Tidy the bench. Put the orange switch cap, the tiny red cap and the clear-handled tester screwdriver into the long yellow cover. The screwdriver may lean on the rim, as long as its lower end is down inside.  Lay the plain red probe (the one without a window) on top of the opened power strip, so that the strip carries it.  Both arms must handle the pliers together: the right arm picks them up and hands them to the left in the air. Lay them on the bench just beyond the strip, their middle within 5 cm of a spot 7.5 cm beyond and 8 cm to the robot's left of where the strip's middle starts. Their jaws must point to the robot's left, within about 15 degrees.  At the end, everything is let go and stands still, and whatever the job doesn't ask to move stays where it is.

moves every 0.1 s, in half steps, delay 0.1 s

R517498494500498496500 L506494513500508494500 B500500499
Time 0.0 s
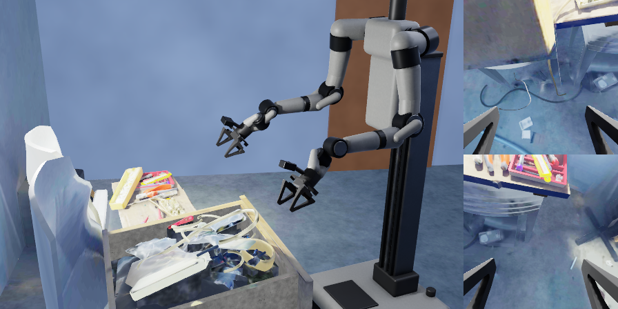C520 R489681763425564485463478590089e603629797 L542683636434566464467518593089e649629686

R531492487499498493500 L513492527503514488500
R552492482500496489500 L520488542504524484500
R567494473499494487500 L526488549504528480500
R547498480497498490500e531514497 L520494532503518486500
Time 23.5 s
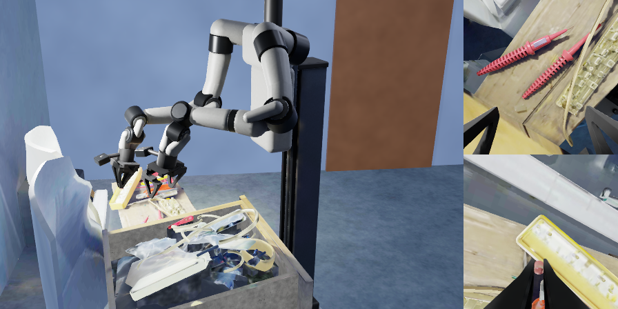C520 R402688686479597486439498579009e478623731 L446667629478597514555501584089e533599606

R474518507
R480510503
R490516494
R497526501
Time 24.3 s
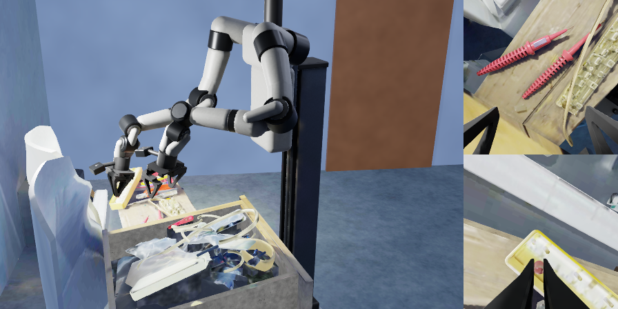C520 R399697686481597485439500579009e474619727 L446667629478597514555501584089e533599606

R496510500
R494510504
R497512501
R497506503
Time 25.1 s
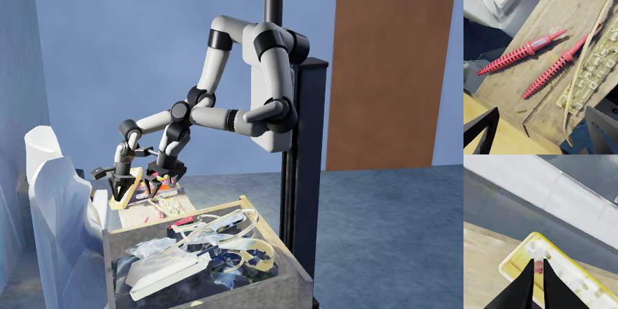C520 R399700686481597485439500579009e473618726 L446667629478597514555501584089e533599606

R495496502
R496496500
R497498501
hold
hold
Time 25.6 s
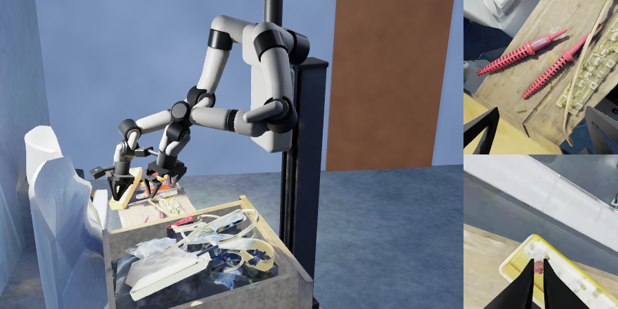C520 R399700686481597485439500579009e473618726 L446667629478597514555501584089e533599606

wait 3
R501500503502502501514
R499500502502500501507
R499498497500500500505
R501500496
hold
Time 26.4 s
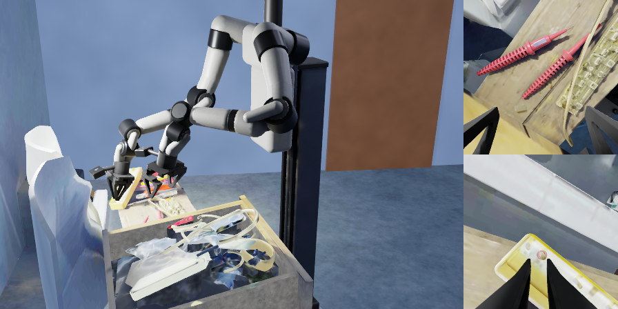C520 R398700687480597487440498580016e473618726 L446667629478597514555501584089e533599606

hold
hold
R500492500 L499510504499510497460
R501482498 L497520507497520497460
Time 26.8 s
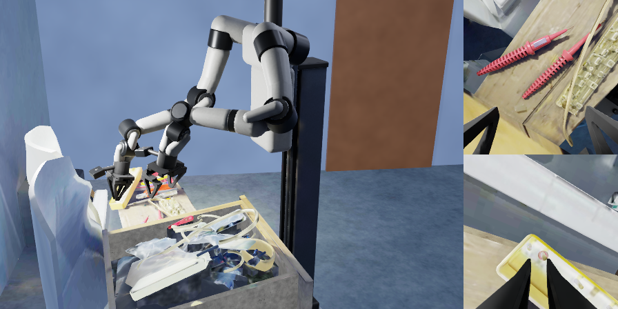C520 R398700686480597487440499580016e473618726 L446668630479597514556500583082e533598606

R498476499 L495528507496528499465
R497474501 L491530507496534500485
R504478501 L494536509496536499500
R505476498 L494536510497536497500
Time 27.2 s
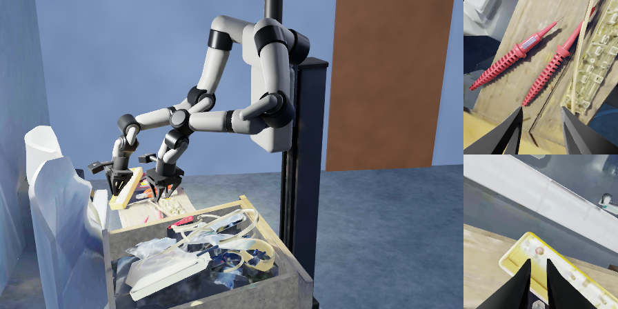C520 R397695687479597488440498580016e473619727 L446675631484598515572501570039e530594605

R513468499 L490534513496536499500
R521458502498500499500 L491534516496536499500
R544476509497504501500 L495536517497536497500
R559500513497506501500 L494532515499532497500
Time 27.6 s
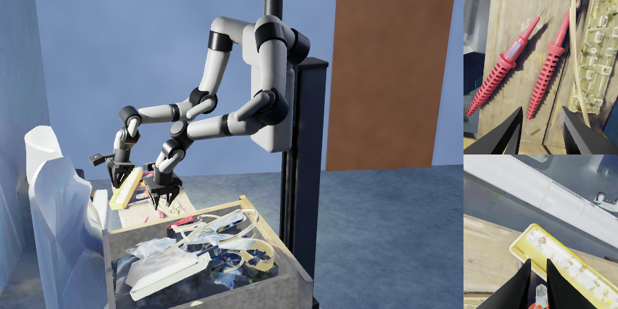C520 R399687687478597487441498581016e476621730 L446683633490598516587501550039e526593607

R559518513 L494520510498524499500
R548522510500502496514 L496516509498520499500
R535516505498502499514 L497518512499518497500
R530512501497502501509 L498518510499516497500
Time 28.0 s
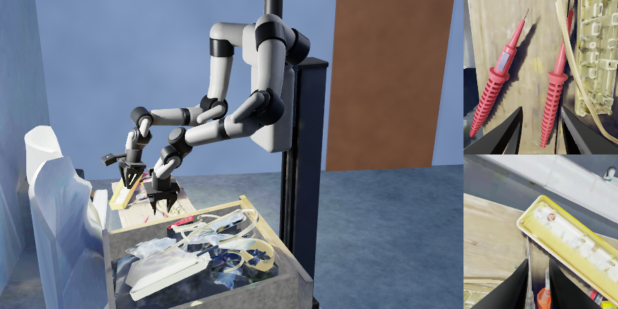C520 R409689689478597487444499583024e485627733 L445688635493598516594501535039e523594608

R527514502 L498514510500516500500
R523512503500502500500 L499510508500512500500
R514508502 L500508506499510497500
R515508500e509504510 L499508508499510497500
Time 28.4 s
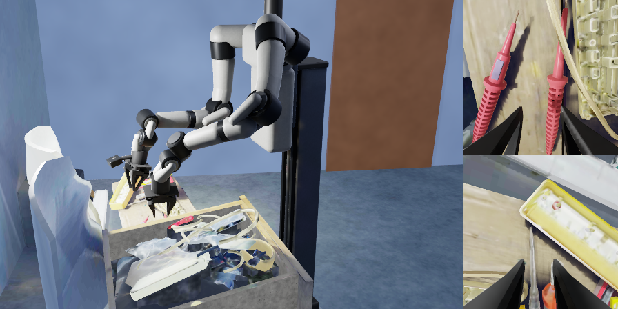C520 R413692690478597487445499584029e489630733 L445691635495599516596501527039e522595610

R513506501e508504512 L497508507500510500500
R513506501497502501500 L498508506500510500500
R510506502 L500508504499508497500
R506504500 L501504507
